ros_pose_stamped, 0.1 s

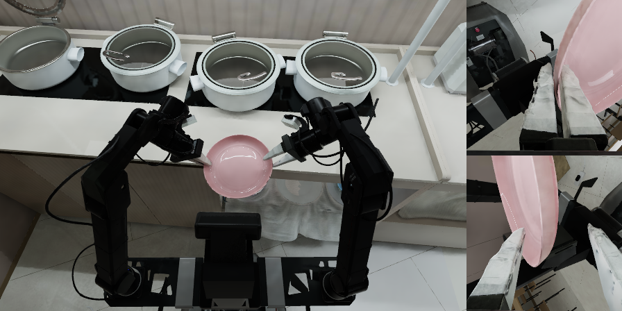R 287 -112 202, -15 81 -56, 17 -54 -82, 59. L 288 72 181, -1 -61 -80, -16 -78 60, 6. Camera -100 -18 864, 52 2 -85, 1 -100 -1
right_pose: {position: {x: 0.2875, y: -0.1115, z: 0.2022}, orientation: {x: -0.877, y: -0.112, z: 0.027, w: 0.466}}
right_gripper: {position: 0.0588}
left_pose: {position: {x: 0.2876, y: 0.0723, z: 0.1809}, orientation: {x: 0.944, y: -0.079, z: 0.022, w: 0.319}}
left_gripper: {position: 0.0059}

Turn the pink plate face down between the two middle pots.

right_pose: {position: {x: 0.2924, y: -0.0891, z: 0.1940}, orientation: {x: -0.879, y: -0.142, z: 0.042, w: 0.453}}
right_gripper: {position: 0.0448}
left_gripper: {position: 0.0000}
